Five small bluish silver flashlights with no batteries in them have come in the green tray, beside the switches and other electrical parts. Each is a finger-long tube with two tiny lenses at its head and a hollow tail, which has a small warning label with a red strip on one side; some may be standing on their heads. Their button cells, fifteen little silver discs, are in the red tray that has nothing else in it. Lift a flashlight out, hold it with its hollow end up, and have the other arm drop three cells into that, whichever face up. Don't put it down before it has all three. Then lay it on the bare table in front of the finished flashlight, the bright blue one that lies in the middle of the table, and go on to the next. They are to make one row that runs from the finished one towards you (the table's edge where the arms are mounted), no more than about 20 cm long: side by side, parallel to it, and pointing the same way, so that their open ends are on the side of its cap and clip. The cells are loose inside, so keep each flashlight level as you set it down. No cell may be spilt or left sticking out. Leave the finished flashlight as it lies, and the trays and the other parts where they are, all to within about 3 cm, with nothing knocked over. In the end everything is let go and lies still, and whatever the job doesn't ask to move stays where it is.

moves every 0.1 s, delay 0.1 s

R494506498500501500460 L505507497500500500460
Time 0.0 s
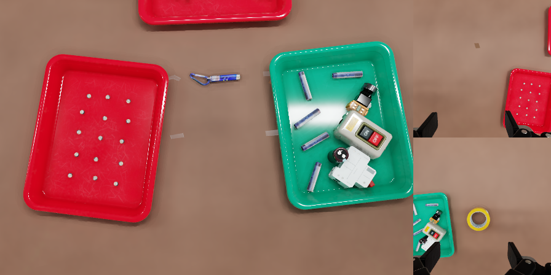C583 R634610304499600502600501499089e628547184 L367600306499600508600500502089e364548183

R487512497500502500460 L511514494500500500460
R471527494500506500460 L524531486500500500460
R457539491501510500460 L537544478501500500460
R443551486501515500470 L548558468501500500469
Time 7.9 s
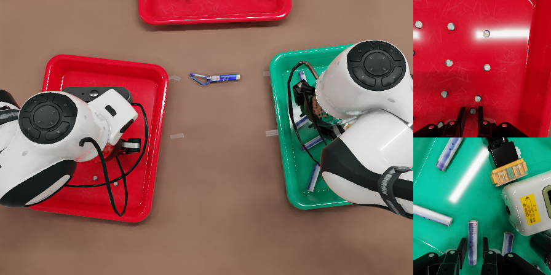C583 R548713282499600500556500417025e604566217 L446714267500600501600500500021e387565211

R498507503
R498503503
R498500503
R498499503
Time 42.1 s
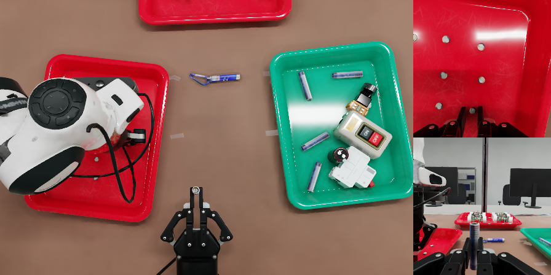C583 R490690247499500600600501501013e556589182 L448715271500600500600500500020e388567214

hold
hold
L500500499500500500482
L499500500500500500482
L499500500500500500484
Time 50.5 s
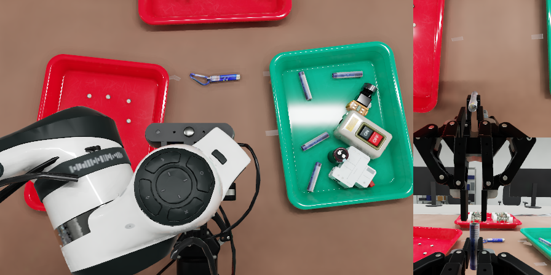C583 R490689247499500600600501501013e556589182 L490680245500600501600500500021e394559196

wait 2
L494492499
L489485500
R502500506491500500490 L468483502
R504501513483500500490 L448483503
R507501522468500500490 L426500504
R513498530456500499490 L413516505
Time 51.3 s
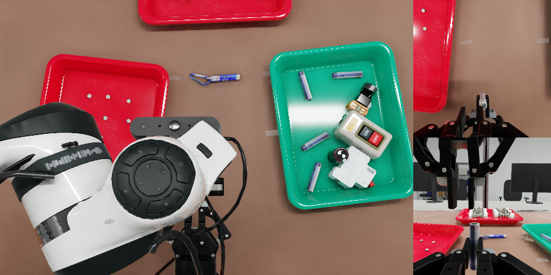C583 R489691248498508600600501502013e559586184 L482677247499600501600501501021e391556194

R519494533449498499490 L408530506
R522489532447496499490 L408538505
R523490527449492498490 L410540506
R521494522452489498490 L413539506
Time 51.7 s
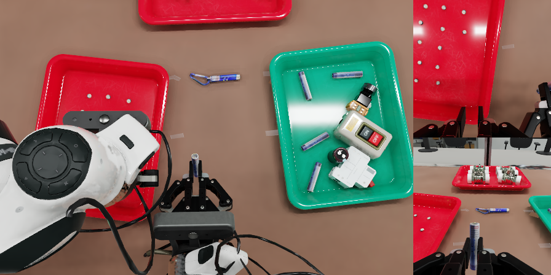C583 R491692260497554584600500503013e575571195 L455686250498600500600502501021e383551188

R516499517458486497490 L419537506
R511502513463485497490 L424537507
R506503511469483497490 L442536505
R502502510472481497490 L459536503
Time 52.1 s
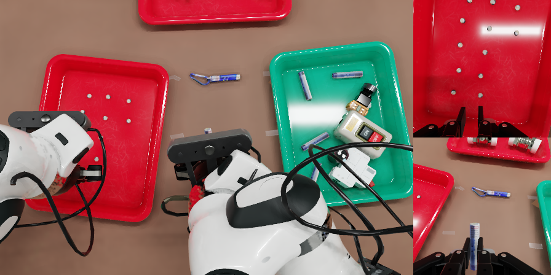C583 R497691268493585552599498517013e590564204 L430699253499600500600501502021e378551189

R498500513475477496490 L479533502
R496500518476474496490 L493533501500503499500
R494502524478469494490 L501529502500503499500
R495504529479466493490 L504525502
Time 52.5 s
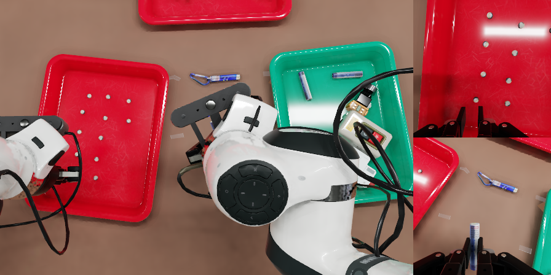C583 R501690272492596527591496542013e597565212 L421707253499600501600501501021e377552193

R494505533481461492490 L504519503
R493505535482457493490 L505515503
R493507537485455494490 L506511504
R493508538488453495490 L507509504
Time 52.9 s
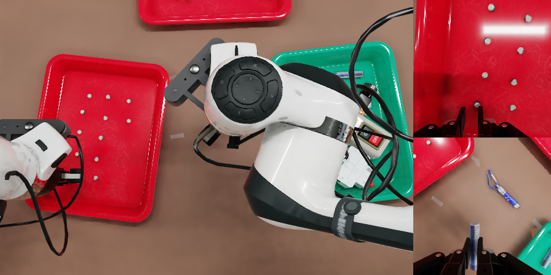C583 R505690281498599510565494576013e601572222 L420712252500600500600500500021e378554198

R495515539490452497490 L507507504
R497522541493452498490 L507506504
R497532537496458500490 L507505504
R497541531497464501490 L507505504
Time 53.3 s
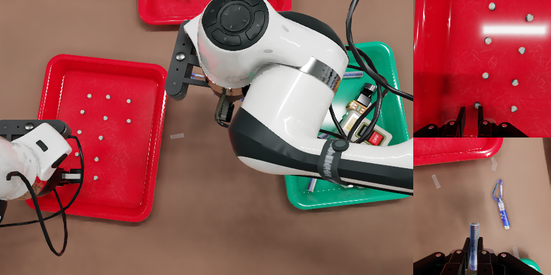C583 R506692292502600502519498598013e601582231 L420713252500600500600500500021e378554199

R495546520497478502490e492539519 L507505504
R494546513498488502490e490535515 L507505504
R493539510499495502490 L506504504
R491532509 L504503503
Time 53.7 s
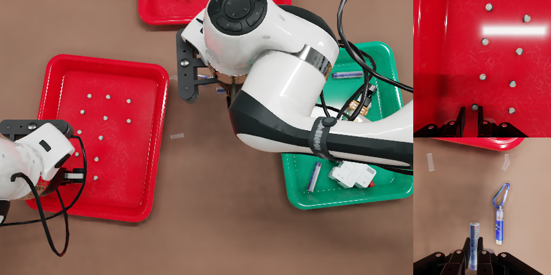C583 R508705297502600499496502600013e600592237 L421714253500600501600500500021e379555199

R490524508 L501501502
R490519509
R491515509 L498499500
R491513509 L499498499
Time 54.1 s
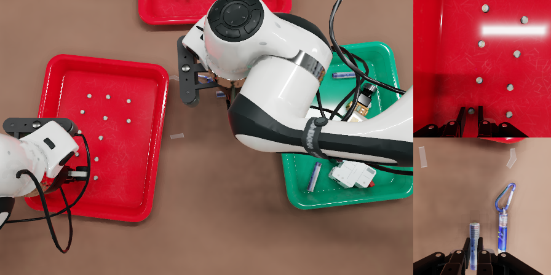C583 R508711296502600498494502600013e599595238 L422715253500600500600500500021e380556201

R492512509 L499498499
R492511509 L499498499
R492510509 L499498499
R492509509 L499498499
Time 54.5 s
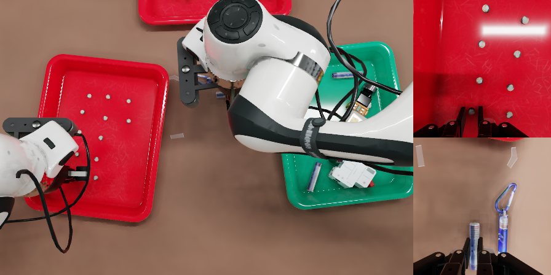C583 R507712297502600498494502600013e598596238 L422715253500600500600500500021e380556201

R492508509 L499498499
R492507508 L499498499
R492507508 L499498499
R493507507 L499498499
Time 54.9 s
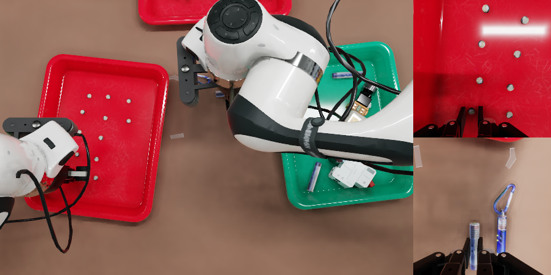C583 R507713297502600498494502600013e598597239 L422715253500600500600500500021e380556201

R495505505 L499498499
R497503503 L499498499
L499498499
L499498499
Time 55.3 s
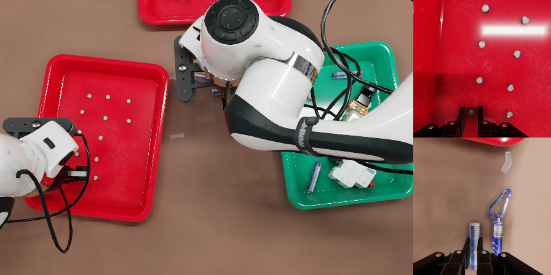C583 R505715299501600499494501600013e597599239 L422715253500600500600500500021e380556201

R501497499 L499498499
R502498499 L499499499
R502498498 L499499498
R502498498 L499500498
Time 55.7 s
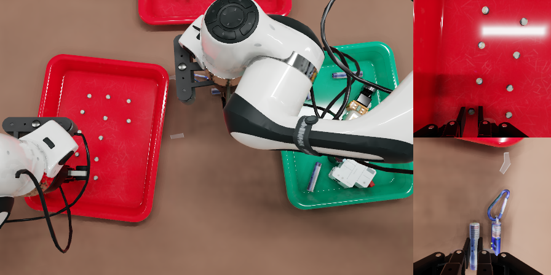C583 R505715299500600499494501600013e597600239 L422714254500600501600500500021e380556201

R502498498 L499500498
R502498498
R502498498
R502498498
R502498498
R502498498
R502498498
R502498498
R502498498
R502499498
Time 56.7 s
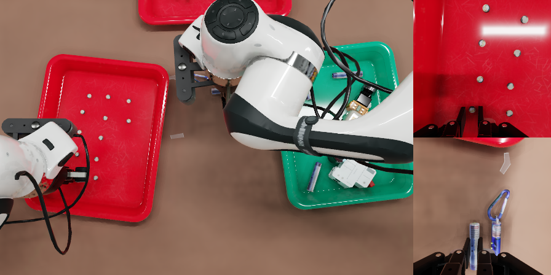C583 R505715299501600499494501600013e597599239 L422714253500600501600500500021e380556200

hold
hold
hold
hold
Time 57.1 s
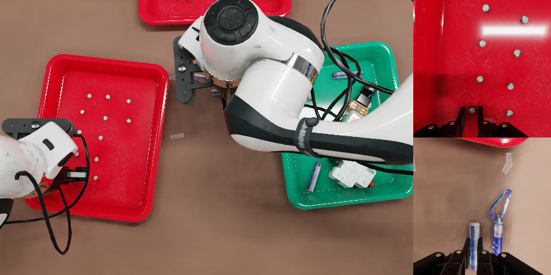C583 R505714298501600500493501600013e597599239 L422714253500600501600500500021e380556200

hold
hold
hold
hold
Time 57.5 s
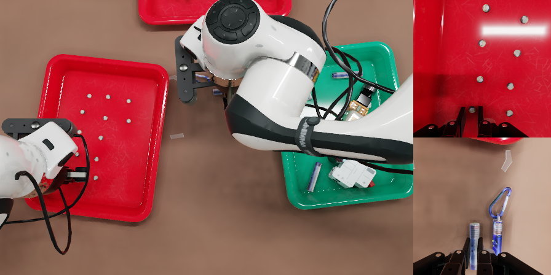C583 R506715299501600499494501600013e597599239 L422714253500600501600500500021e380556200

hold
R498502500 L500501500
R498504500 L500502500
R498505500 L500503500
R498507500 L500503500
R498507501 L500503500
R498508501 L500503500
R498508502 L500503500
R498509502 L500503500
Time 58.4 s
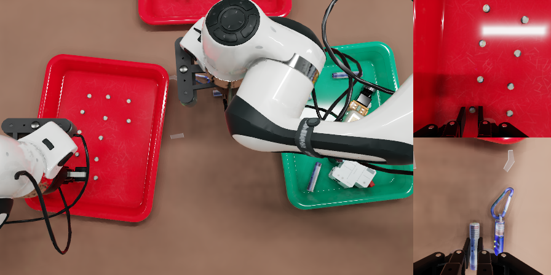C583 R506715298501600499493501600013e597599239 L422714253500600501600500500021e379556200

R498508503 L500503500
R498508503 L500503500
R498507503 L500503501
R498507503 L500503501
R498507503 L500503501
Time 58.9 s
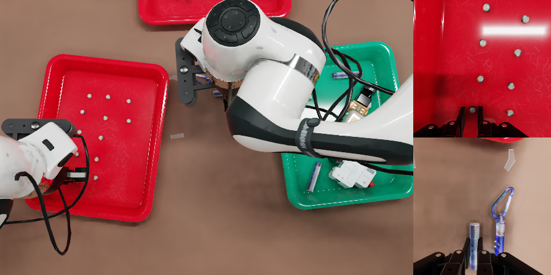C583 R506715298501600499493501600013e597599239 L421714253500600501600500500021e379556200

R497506502 L501503501
R497504502 L501502500
R497504502 L501501500
R498504502
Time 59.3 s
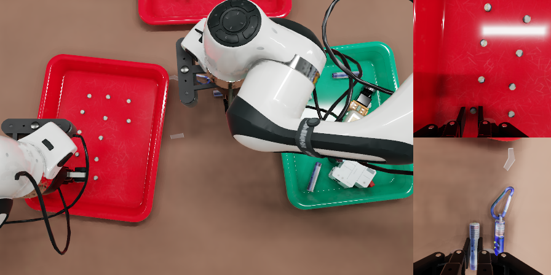C583 R506716298501600499494501600013e597599239 L421715253500600501600500500021e380556201

R498504502
R498504501
R498504501
R499503500
